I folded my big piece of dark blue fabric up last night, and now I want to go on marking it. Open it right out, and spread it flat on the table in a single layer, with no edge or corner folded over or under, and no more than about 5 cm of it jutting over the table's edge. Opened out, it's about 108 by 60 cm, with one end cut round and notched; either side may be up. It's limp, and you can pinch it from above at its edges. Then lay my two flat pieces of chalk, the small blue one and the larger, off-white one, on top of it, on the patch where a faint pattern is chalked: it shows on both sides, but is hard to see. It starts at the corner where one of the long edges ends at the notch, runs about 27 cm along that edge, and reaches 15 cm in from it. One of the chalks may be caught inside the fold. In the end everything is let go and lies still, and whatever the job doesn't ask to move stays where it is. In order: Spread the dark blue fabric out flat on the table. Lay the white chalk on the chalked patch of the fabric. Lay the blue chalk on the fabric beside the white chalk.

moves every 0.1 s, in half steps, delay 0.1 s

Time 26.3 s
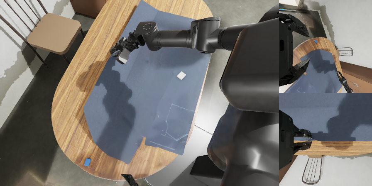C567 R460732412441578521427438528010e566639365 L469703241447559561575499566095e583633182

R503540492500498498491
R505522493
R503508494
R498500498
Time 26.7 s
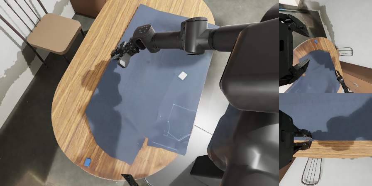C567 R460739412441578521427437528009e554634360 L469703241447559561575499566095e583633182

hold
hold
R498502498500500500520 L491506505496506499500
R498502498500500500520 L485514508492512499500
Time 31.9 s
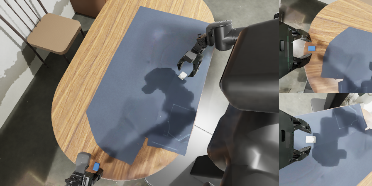C567 R569743382477594476427500568061e644628366 L444743252508594533597500476054e502640188

R501508504500502500500 L500510498
R501510504 L498510500
R502508502 L500508500
R502508502500502500500 L500508500
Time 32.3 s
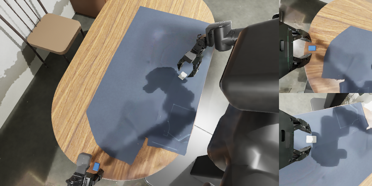C567 R569744383477594476428500569061e643629365 L444745251508594533597500476054e502641189

R501510504 L500510500
R504510503 L500510500
R502508502 L500508500
R500508500 L498508500
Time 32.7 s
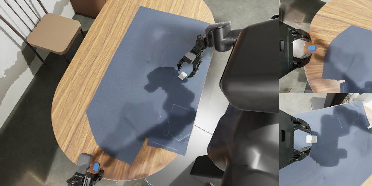C567 R569746383477594476428500570061e643630365 L444747251508594533597500476054e502641189

R500508500 L500510500
R500508500 L500510502
R500508500 L500508502
R500508500 L498508500
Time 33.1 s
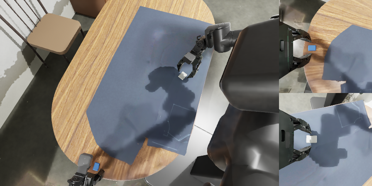C567 R569747383477594476428500570061e642631365 L445748251508594533597500476054e502642190

R500508500 L498508500
R500500500 L500500500
R500500500 L500500500
hold
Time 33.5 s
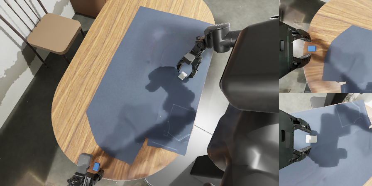C567 R569748383476594476428500570062e642631365 L444748252508594533597500476054e502642191

hold
R502496500500500500462 L500498500500500500461
R502490500500500500462 L500494500500500500461
R502494502500500500468 L500496498500500500469
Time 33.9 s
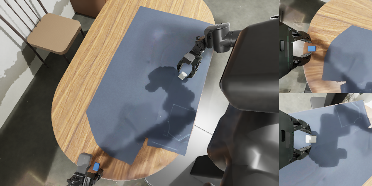C567 R568747383476594476428500569050e642631365 L444747252508594533597500476038e502642191

R500500500 L500500500
R500500500500500500505 L500500500500500500504
R500500500500500500505
hold
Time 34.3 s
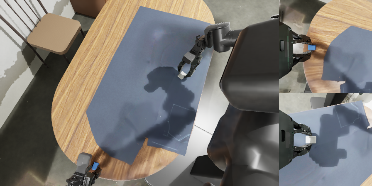C567 R568746383476594476428500569040e642631365 L444747252508594534597500476029e502642190

hold
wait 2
L500502500
L500504500
L500506500
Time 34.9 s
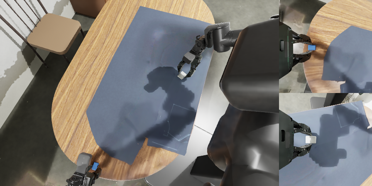C567 R568746383476594476428500569041e642631365 L444747252508594534597500476030e502642190

L500500500
hold
hold
hold
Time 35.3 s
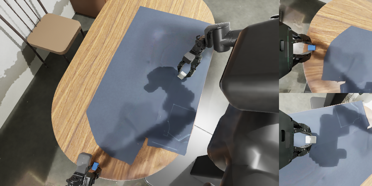C567 R568746383476594476428500569041e642631365 L444747252508594534597500476031e502642190

R500500500500500500483 L500500500500500500484
R500500500500500500483 L500498500500500500484
R500500500500500500486 L498500500500500500488
R500500500500500500487 L498500500500500500488
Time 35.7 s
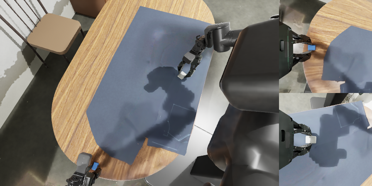C567 R568746383476594476428500569038e642631365 L444747252508594534597500476027e502642190

R500500500500500500487 L498500500500500500488
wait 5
R492490497 L502492500
R487480494 L502484500
R472460474 L502464500
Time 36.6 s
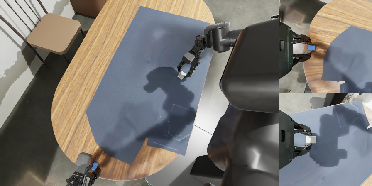C567 R567745382477594476428500569037e642631365 L443746252508594533597500476027e502641190

R464448458 L502448500
R466460416 L524448514502504500490
R478480390 L547456523502508500490
R485494364 L568474530500512498490
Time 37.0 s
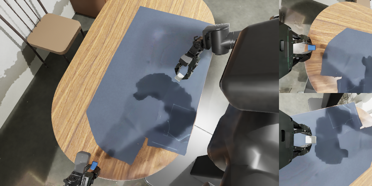C567 R561738372476595477428499570037e645630363 L446737253508594534597501475027e503639185

R488498363 L572488531500514500490
R485496364496496501490e511532441 L576498533500514500490
R484496362e505534438 L578502532500514498490
R485498368 L578500534500514498490
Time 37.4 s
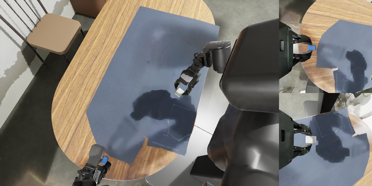C567 R558738347477595477427499569037e647635354 L459735259511594532594501466027e506638182

R486498375 L576500535500514500490
R489508397 L577498538500512500490
R492518414 L578498536502512498490
R502532448 L580498536502514498490
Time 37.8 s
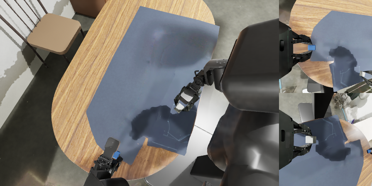C567 R557739325477594476427499568037e647640344 L473734266514594531591501458027e509640181

R508538471 L576500533500514498490
R508530489 L580498536500514498490
R505518493 L578498536500512498490
R499508496500498500517 L580498536500512498490
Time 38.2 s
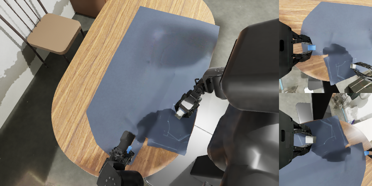C567 R558745320477594476427500568037e646642340 L487735272516594529587501450027e512642182

R498502498500498500517 L580498536500514498490
R496498499500500500515 L577496538502514498490
R498498500500500500507 L575496537502514498490
R496486501 L576496535500512498490
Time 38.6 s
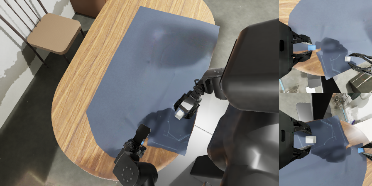C567 R558746320477594476427500568053e646642341 L504735280519594527581500442027e515646186

R493474503 L575496537500512498490
R494452525504500501500 L575494537502514498490
R495436546508500499500e514484514 L576494535502514498490
R499432579519502495507e507486521 L576496535500512498490
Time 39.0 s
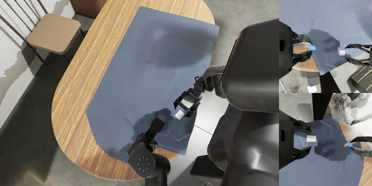C567 R557737324478595478426498568054e646641343 L518734286522594526576500435027e518651191

R502438599529504492507 L575496537500512498490
R498442609531502492511 L573496537502514498490
R499442607529502494508 L574498533500514500490
R498442613531502494510 L574500531500514500490
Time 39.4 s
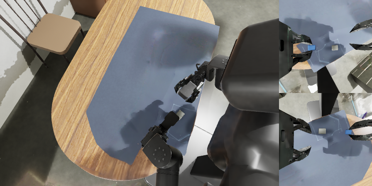C567 R558727342483598496428490569062e646639349 L530734293524594524570500429027e521654197

R500444611531500492507 L576500533500514498490
R500444611531500492510 L565514526500510498490
R500444613533502493507e480490542 L559526523500508498490
R500444613533502493510e481490536 L541538508
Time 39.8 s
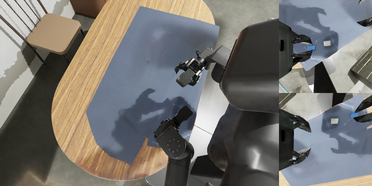C567 R559716365489598519428479566072e642636359 L544736299526594522564500424027e525658204

R502446613531504492507 L530542500
R501444615531504492510 L517538492
R499442615531502492507 L513532494
R500452597527502494508 L507522497
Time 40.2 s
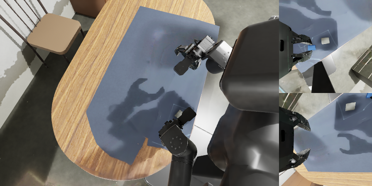C567 R560704389496591542427469561084e638633367 L549744299526594522563500422027e528659206

R500458581523502495505 L505512497
R500472553515502496500 L504504499
R498480538510502497500
R499490518
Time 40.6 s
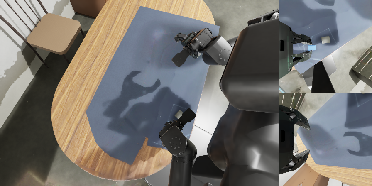C567 R561698401499585552427464558088e636631371 L549746299526594521563500422027e529659206

R499494510
R499498504
R499498504
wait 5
L500500502500500500518
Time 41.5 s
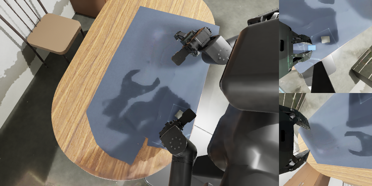C567 R560698402500585553427464558088e636631371 L550746299527594522563500423027e529659206

L500500502500500500518
L498500500500500500515
L498500498500500500507
hold
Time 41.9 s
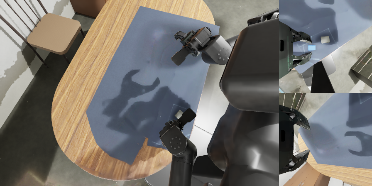C567 R560698402500585553427463558088e636631371 L550746299527594522563500423043e529659206

hold
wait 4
L498488498
L497476495
L488448484
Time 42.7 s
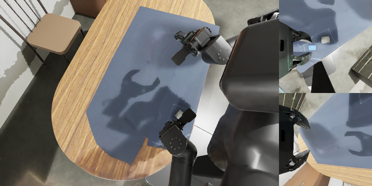C567 R560698402500585553427463558088e636631371 L549744299527594522563500423044e528659204

L480426473
L451434446506478499500
L426452427511456496500
L417468403507450493505
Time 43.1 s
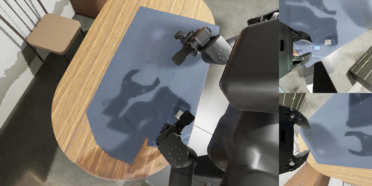C567 R560698402500585553427463558088e636631371 L540731289524592530574502433044e527652191

L413472404509452495505
L409476402509454495505
L410476398507454495500
L408476398507454497500
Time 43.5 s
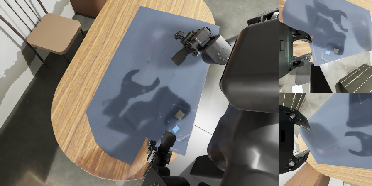C567 R560698402500585553427463558088e636631371 L522725271516588544592502462049e532636169

L410476398507454497500
L417482401505458497500
L426486410503462496500
L449494434503472496505
